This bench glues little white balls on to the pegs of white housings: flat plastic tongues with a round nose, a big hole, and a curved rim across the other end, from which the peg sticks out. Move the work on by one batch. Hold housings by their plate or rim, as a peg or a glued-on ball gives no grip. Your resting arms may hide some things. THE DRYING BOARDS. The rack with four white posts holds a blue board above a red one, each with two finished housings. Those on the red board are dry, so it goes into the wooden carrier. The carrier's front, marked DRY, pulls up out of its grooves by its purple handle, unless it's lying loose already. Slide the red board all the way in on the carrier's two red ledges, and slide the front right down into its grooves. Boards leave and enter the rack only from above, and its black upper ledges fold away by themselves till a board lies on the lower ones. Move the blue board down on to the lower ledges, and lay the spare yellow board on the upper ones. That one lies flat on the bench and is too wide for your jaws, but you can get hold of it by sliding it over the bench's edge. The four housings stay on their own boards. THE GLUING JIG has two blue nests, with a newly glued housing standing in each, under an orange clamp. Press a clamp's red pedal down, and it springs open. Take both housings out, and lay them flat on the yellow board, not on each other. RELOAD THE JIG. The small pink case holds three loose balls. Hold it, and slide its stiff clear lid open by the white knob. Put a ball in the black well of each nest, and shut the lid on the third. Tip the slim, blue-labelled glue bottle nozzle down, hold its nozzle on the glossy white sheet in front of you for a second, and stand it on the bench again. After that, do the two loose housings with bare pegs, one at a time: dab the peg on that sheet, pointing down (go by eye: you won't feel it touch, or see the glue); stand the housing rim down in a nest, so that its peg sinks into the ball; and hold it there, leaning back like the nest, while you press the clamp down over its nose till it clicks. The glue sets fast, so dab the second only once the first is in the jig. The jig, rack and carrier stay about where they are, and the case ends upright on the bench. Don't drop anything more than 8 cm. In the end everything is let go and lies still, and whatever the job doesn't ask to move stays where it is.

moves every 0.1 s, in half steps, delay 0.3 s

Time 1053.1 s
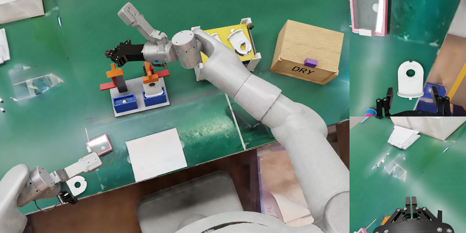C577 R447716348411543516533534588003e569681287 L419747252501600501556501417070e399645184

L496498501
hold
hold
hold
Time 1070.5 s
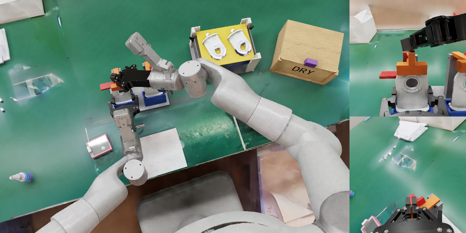C577 R451721331410541518533533588003e580690278 L457741326477519595597499524054e424689214

R510534486497498495500 L503504497
R510534486497498495500 L503504497
R509534488496498493500 L503504497
R509534488496498493500 L503504497
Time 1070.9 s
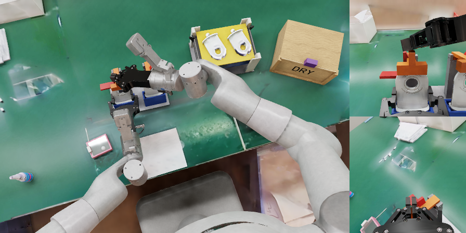C577 R451721331410540519533533588002e580690278 L457741325477519595597499524054e424689214

R509534488496498493500 L503504497
R509534488496500493500 L501504498
R509534488496500493500 L501504498
R509534488496500493500 L502504499
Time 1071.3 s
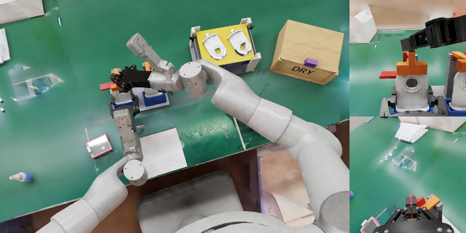C577 R451721331410539518532533589002e580690278 L457741325477519595597499524054e424689214

R509534488496498493500 L502504499
R509534488496498493500 L501504498
R512504495496498493540 L501502498500500500518
R514474502498500493540 L502500501500500500518
